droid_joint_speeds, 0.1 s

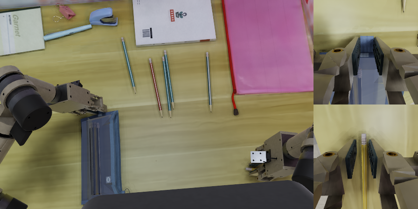R joints 125 -106 49 112 17 -134 154, 222 -236 23, -3 15 -99, 99 -15 -5, 16. L joints 31 100 -52 -80 -36 100 -53, 408 155 43, 10 -40 -91, 0 -92 40, 17. Camera 99 27 901, 34 -3 -94, -8 -100 0

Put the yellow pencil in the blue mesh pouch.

[-0.12, -0.19, 0.15, -0.10, -0.41, -0.02, -0.38, 0.80, 0.00, 0.00, 0.00, 0.00, 0.00, 0.00, 0.00, 1.00]
